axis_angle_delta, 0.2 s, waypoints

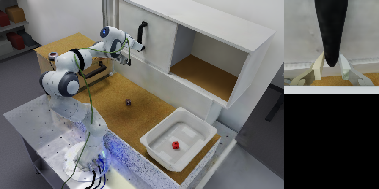R 527 135 381, 84 -5 -54, -6 -100 0, 31. Camera -550 -820 1177, 58 49 -65, 68 -73 6

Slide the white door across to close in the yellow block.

position: 0.2 -0.2 0.2; rotation: -0.27 -0.77 -0.57 0.5; gripper: 0.0
